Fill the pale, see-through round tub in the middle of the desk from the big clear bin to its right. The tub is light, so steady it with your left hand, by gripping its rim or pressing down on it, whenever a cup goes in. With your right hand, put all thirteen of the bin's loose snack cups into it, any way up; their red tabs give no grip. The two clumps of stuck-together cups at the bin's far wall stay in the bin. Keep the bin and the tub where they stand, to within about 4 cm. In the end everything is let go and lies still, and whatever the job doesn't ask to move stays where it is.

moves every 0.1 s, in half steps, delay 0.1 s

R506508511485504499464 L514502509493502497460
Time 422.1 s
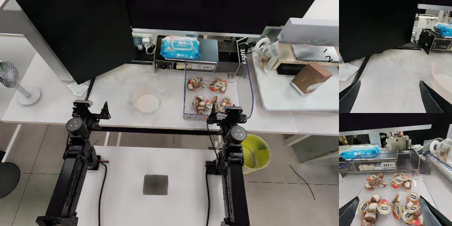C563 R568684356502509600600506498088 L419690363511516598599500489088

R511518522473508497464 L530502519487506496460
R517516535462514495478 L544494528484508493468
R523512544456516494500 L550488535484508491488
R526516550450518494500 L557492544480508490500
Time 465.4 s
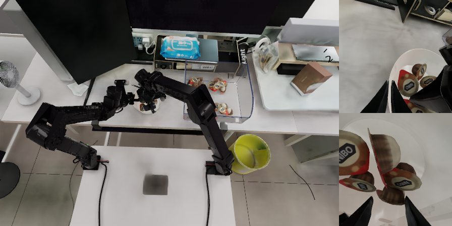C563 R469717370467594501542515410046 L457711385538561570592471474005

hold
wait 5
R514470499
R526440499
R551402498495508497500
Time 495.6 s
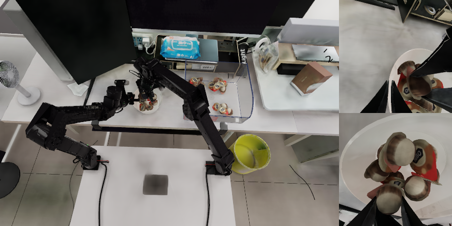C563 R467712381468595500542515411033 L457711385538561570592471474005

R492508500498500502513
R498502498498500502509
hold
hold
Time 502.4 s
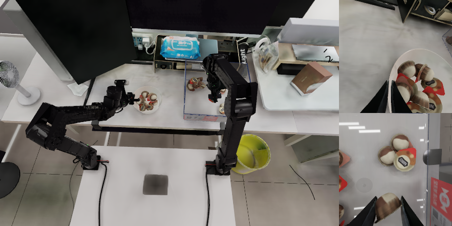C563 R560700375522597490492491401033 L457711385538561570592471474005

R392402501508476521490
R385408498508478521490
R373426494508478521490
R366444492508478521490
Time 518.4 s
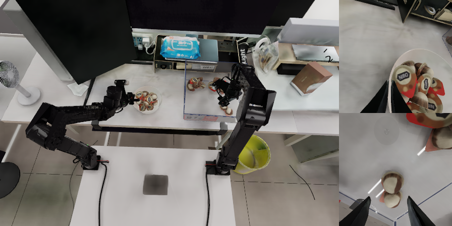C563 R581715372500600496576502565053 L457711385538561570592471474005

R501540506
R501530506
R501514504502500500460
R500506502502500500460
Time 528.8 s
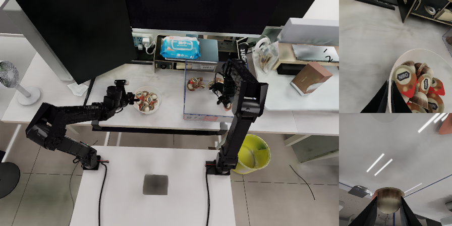C563 R580707370517596478578500562030 L457711385538561570592471474005

R402402521515530524490
R387414518511530524490
R383420517511530524490
R377430516509530525490
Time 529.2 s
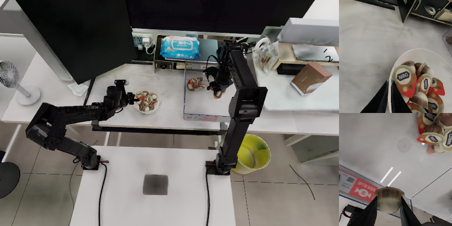C563 R558687376499599489588506548030 L457711385538561570592471474005

R372440515507532525490
R364456512505532524490
R358466512502532522490
R353480510500530520490
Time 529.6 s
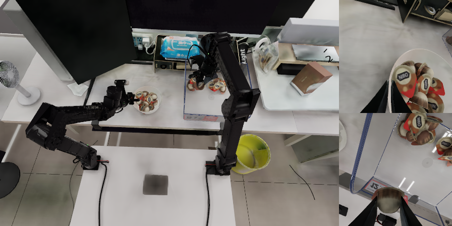C563 R535678379486599496593515535030 L457711385538561570592471474005

R352492507498530519490
R353508508495532517490
R353518508495532517490
R371552509495534515490
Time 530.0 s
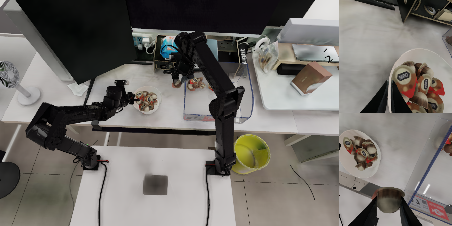C563 R507679379477597497595523519030 L457711385538561570592471474005

R388580510495534515490
R411598515494532513490
R426604517494528513490
R443588513496522511490
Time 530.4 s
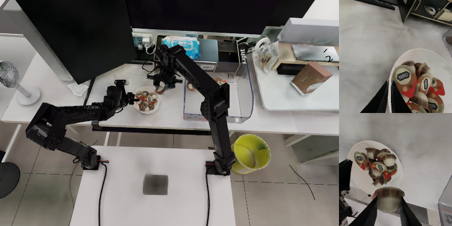C563 R490700379471596498596529499030 L457711385538561570592471474005

R451574512500516508490
R463552509502508508490
R471540508501504506490
R483520507501502504514
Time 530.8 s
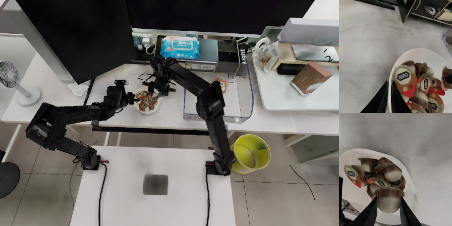C563 R485709380469595500595531494030 L457711385538561570592471474005

R489510504500502502513
R492504502500502502509
R494502501
R494502501
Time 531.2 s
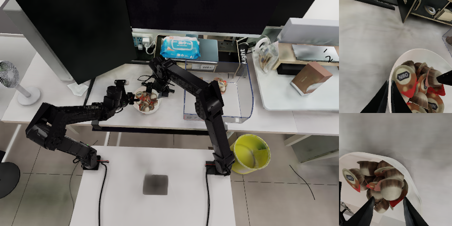C563 R484710380468595500595531494041 L457711385538561570592471474005

R494502503
R496502501
hold
hold
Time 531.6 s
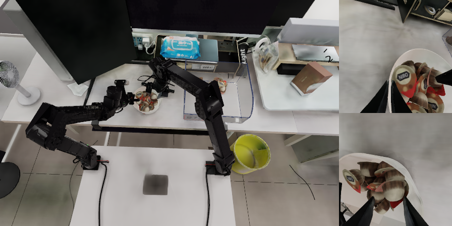C563 R484710381468595500595532493041 L457711385538561570592471474005

hold
hold
R510474498
R520448498
R535414493
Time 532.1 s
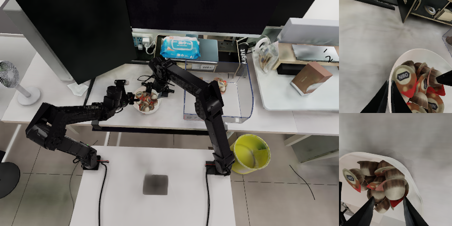C563 R485708380468595499595531492041 L457711385538561570592471474005

R545390491
R546394477
R544410467
R534434465
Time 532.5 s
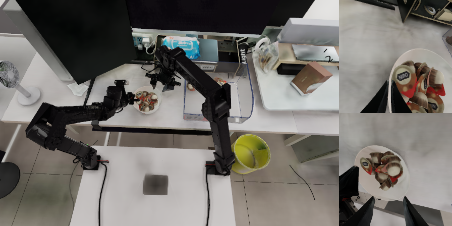C563 R493689378468595501594532492041 L457711385538561570592471474005

R526448466
R516470478
R508486490
R504496497
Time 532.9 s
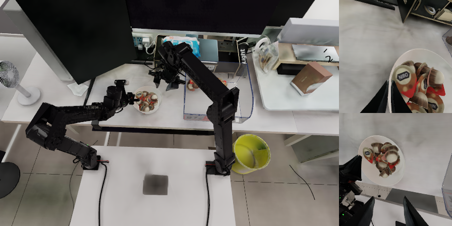C563 R495682374468595500594532492041 L457711385538561570592471474005

R504496497
R504496497
R504496497
R502496500
hold
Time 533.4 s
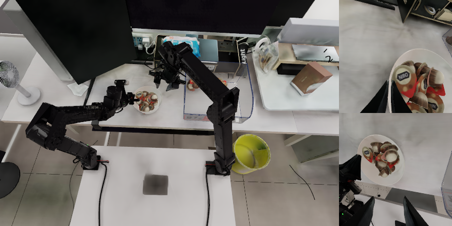C563 R496683374468595500594532492041 L457711385538561570592471474005

hold
hold
L500498500500500500521
L500498500500500500521
L502492502502500500513
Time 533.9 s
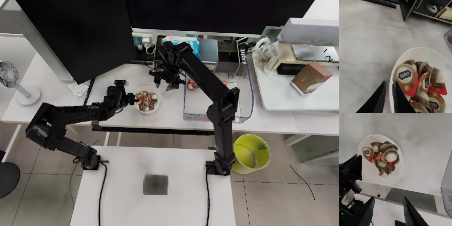C563 R496682374468595500594532492041 L456712384536563569593473476023

L507480507506502497500
L505470507506502497500
L505458507505502495500
L504438507505502495500
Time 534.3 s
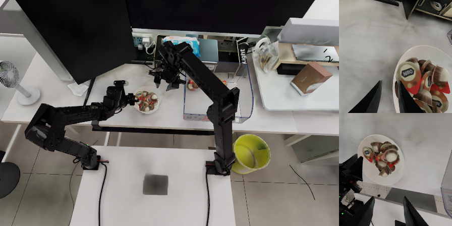C563 R496682374468595500594532493041 L456709384536563569593473476024

L501426506503502495500
L493424495
L485428485
L481450477
